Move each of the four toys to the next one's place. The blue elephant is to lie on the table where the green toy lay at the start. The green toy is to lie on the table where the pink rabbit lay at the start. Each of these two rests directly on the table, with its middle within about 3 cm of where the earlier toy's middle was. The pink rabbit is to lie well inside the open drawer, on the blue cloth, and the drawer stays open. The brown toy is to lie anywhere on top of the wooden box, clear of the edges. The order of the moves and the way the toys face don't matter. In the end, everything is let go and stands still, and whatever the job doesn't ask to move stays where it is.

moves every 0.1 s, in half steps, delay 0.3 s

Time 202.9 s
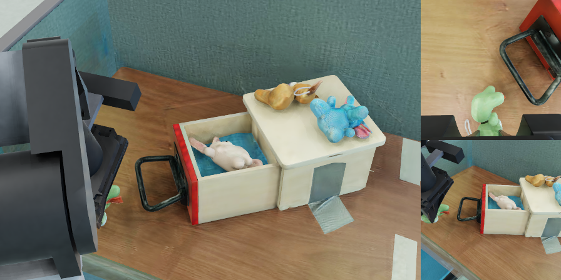C543 R463648378513593534595498468022

R502496502
R500498502
hold
hold
hold
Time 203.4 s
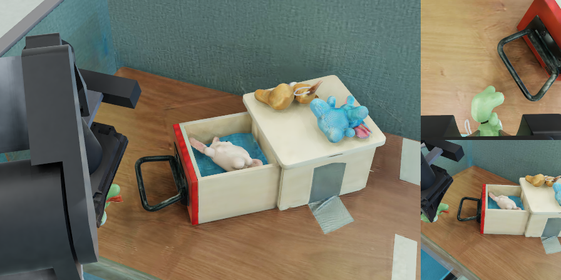C543 R463647377514593533595498468022

R492500519500514500500
R482500533502528500500
R478506542500540500500
R475518538498544500500
R482530527496544499500
R485534521494540499500
R488534516494534499500
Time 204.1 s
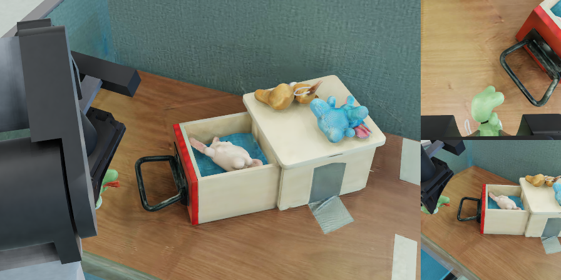C543 R460645384518592534589500454022

R492534510494522499500
R493532503496512499500
R494534499496506499500
R494534499
R494534501
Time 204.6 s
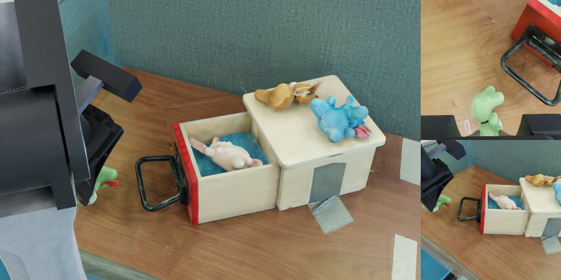C543 R458649388524593529578499438022

R496536501
R493540503
R494536501496498499533
R494534499496498499533
R497530497496498499521
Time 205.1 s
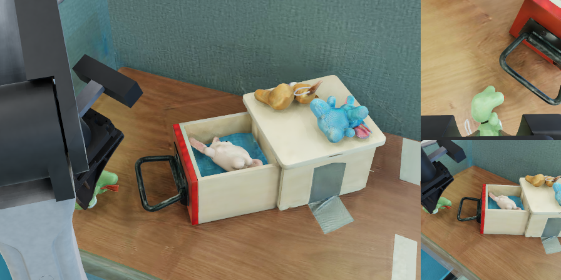C543 R458650388525593528577499437022

R497528497
R497526497
R497526497
R497524495
R499518494
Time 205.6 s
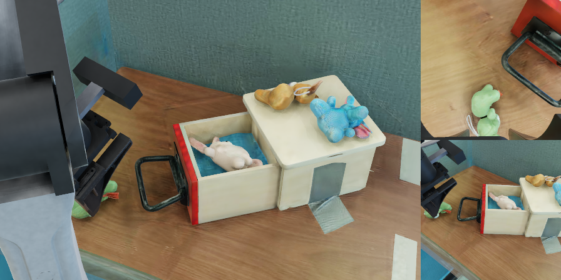C543 R458652389525593528577498437054

R499510494
R500504498
hold
hold
hold
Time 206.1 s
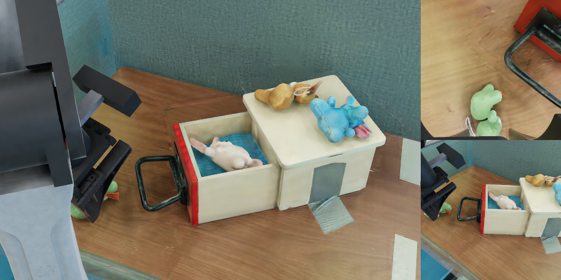C543 R457655388525593527578497437054

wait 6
R501470488496498499500
R500440480494498499500
R533412489495502497500
R561386510501506496500
R581390522507508497500
R593410517503508495500
